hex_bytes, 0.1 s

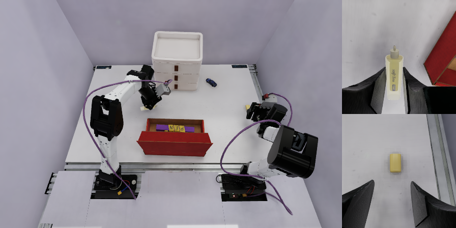R 448 786 478, 6 41 91, 100 3 -9, 56. L -126 782 511, 32 94 7, 32 -4 -95, 25. Camera 853, -1 86 51, 100 2 0

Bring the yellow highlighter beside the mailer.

8027F48048058147FA4E27B98158897E87FD815FFF
